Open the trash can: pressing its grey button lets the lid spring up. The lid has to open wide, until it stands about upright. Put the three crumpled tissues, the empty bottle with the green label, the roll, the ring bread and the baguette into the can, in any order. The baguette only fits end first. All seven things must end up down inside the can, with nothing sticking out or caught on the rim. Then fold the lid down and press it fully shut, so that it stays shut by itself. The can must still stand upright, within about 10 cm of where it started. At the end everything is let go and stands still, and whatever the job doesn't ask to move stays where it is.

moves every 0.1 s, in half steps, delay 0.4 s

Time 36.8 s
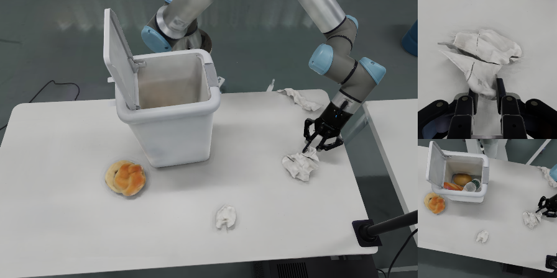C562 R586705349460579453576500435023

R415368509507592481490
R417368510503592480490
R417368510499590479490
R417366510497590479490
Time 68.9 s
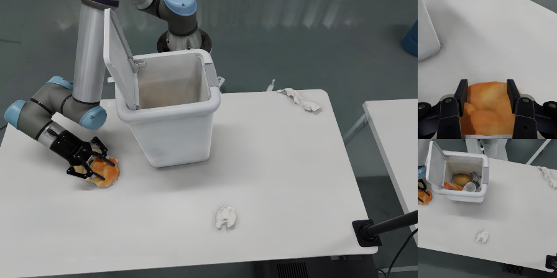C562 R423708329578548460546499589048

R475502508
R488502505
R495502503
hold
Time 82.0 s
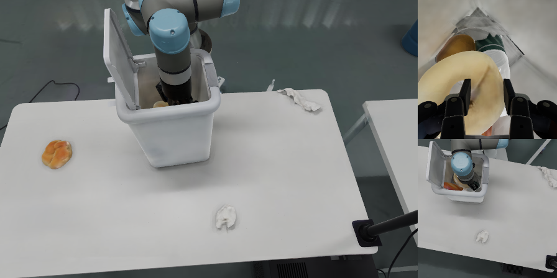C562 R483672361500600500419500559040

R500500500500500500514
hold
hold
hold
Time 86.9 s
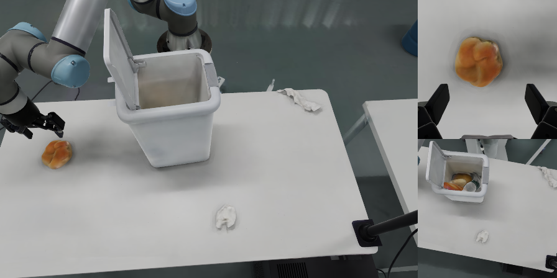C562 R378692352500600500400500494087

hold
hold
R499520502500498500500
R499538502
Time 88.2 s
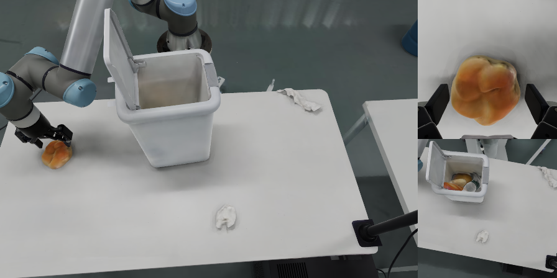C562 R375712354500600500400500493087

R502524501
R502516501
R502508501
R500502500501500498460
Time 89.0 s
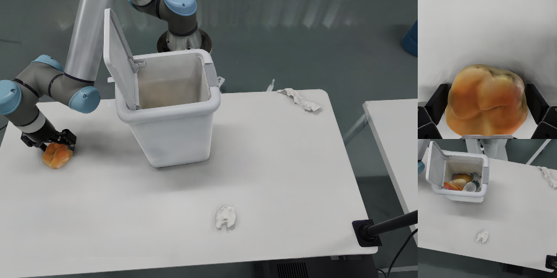C562 R375718354500600500400500493087

R502500501500500500460
hold
hold
hold
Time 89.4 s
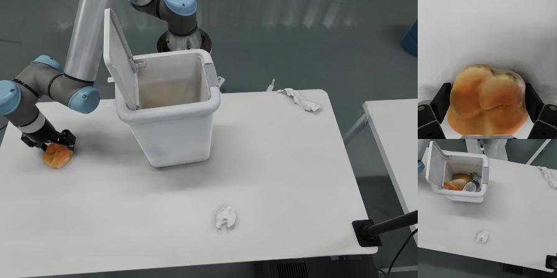C562 R375718354501600500400501493081

hold
R501478498
R500458500
R499412498500498500490
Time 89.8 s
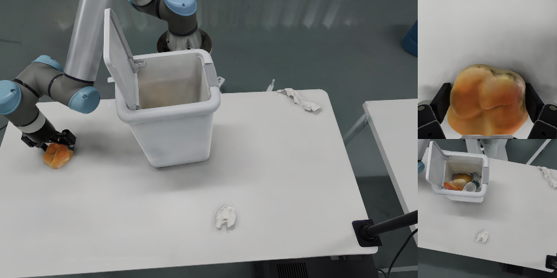C562 R375719354500600500400501493081

R497384495500496500490
R500354484500482500490
R505348474498470499490
R512344454498448499490
R517350442498436499490
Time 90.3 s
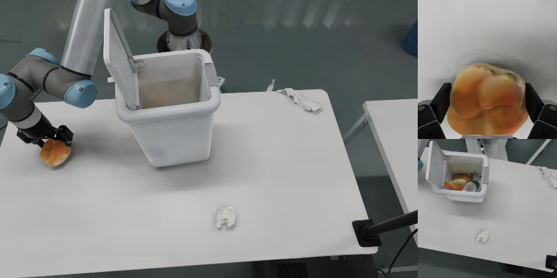C562 R375709354501600501400501493081

R529358427499420502490
R538364423499412502490
R564374421500410500490
R581384428500412500490
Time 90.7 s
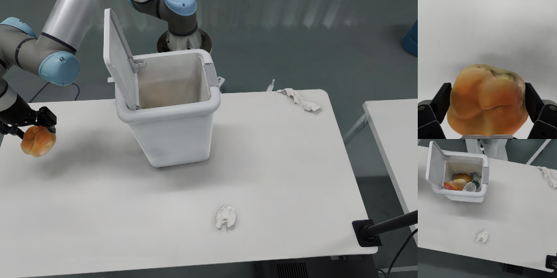C562 R376682349501600501404501471081

R605402436500420500490
R618410444498426499490
R632422452498436499490
R639430457498440499490
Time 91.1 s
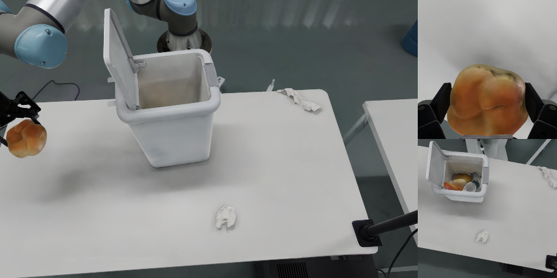C562 R384658335500600501434501425081

R645442465500446500490
R647444468500450500490
R648448470500452500490
R649448468500452500490
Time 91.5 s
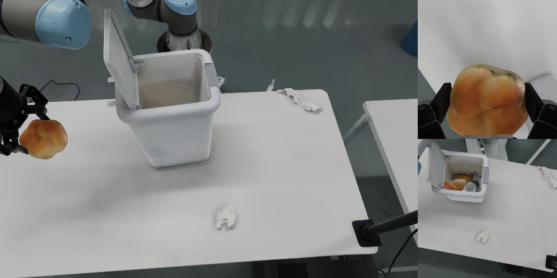C562 R406642325500600501474501404081

R650448471500452500490
R650448471498452499490
R650452473500450500490
R649452476500450500490
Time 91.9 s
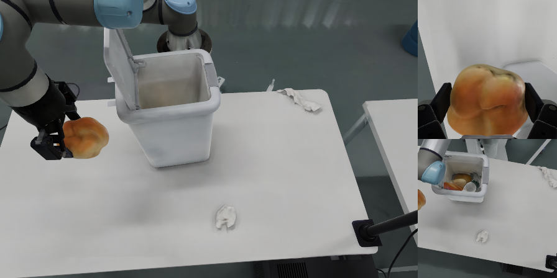C562 R433633319500600501506501400081

R636456502500448500490
R621460529500446500490
R583470577500442500490
R556476610500442500490
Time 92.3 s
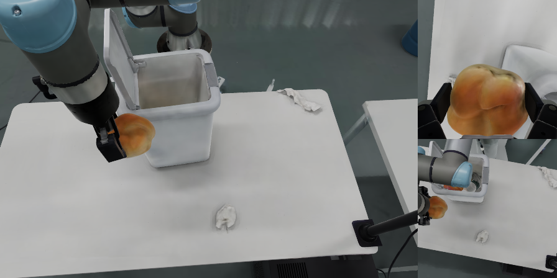C562 R461623314500600501536501407081

R519488641498446499490
R502492651498452499490
R490512644498458499490
R491528630500464500490
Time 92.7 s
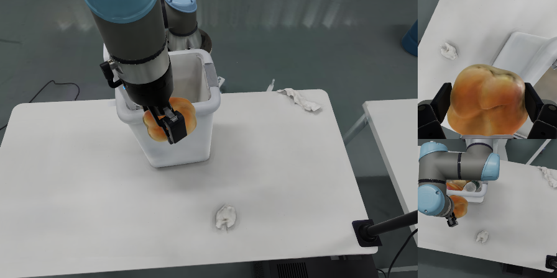C562 R481617322499600501566501425081

R493568589500474500490
R495594561500482500490
R498626524500492500490
R499634510
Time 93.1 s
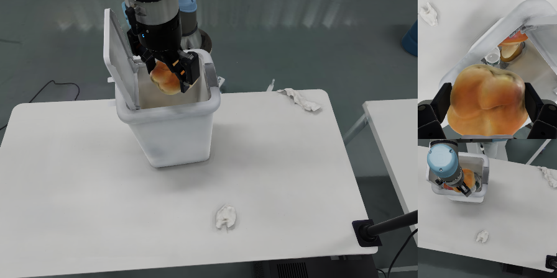C562 R481617348499600500585501448081

R501642498
R501642498
R501632498
R500622500
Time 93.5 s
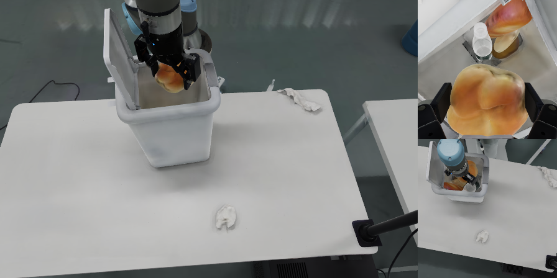C562 R480635359499600501590501457081

R500588500
R500564500
R501540498
R501538498
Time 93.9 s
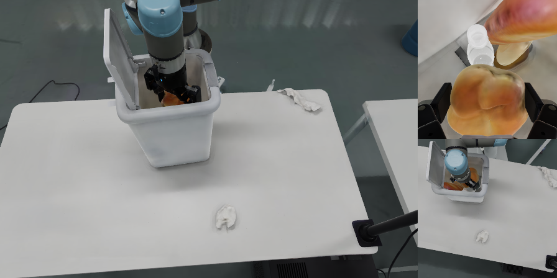C562 R480660359499600500590501457081

R501532498
R500530500
R500518500500500500514
R500508500500500500507
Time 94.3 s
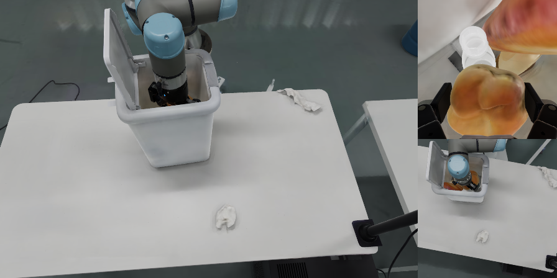C562 R480672359499600500590501457081

R501500498500500500507
R501500498500500500505
hold
hold
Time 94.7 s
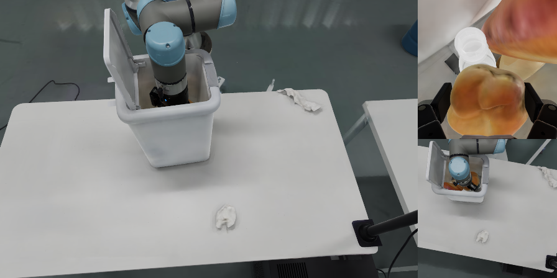C562 R480676359499600501590501457081

hold
hold
hold
hold
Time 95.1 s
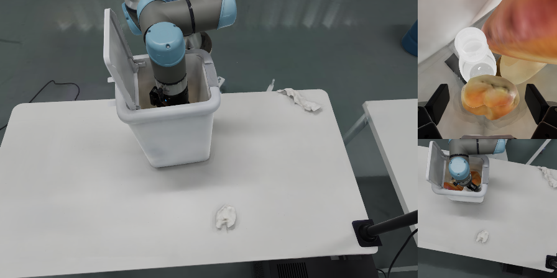C562 R480676359499600501590501457087

hold
hold
hold
hold
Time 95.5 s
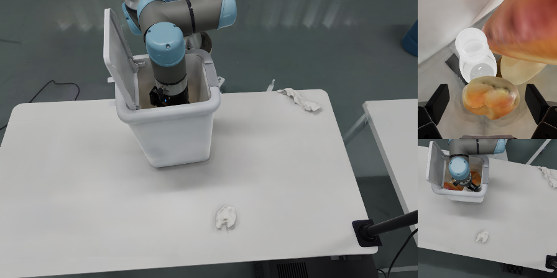C562 R480676359499600501590501457087

hold
hold
hold
hold
hold
